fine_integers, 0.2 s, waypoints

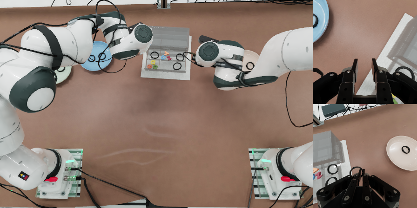R 507 -205 93, 41 -15 -90, -39 -92 -2, 9. L 572 156 105, 38 20 -90, 45 -89 -2, 28. Camera -44 20 1046, 32 3 -95, 0 -100 -3
50696,-20471,9279,29352,-6012,6864,859,57228,15589,10490,-28784,-6733,-6419,2793

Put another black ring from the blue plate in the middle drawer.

50453,-15818,9664,29602,-4763,6562,42,56494,21736,10444,-28155,-7939,-6863,2779
